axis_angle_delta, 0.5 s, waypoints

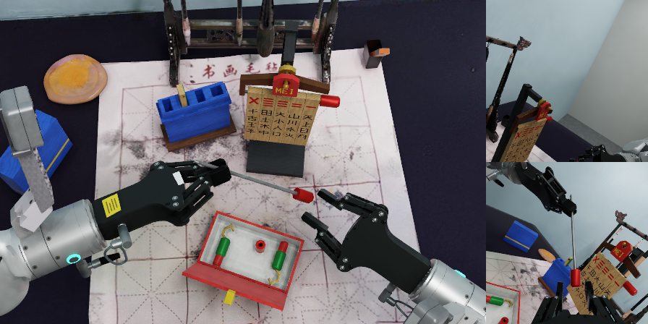R 378 -55 185, 63 77 8, 58 -54 61, 27. L 403 62 262, 35 -93 0, -81 -31 50, 4. Camera 164 52 808, 41 -3 -91, -6 -100 0

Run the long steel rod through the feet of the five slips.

right position: 1.7 1.8 0.3; rotation: 0.02 -0.67 0.74 0.5
left gripper: 0.0
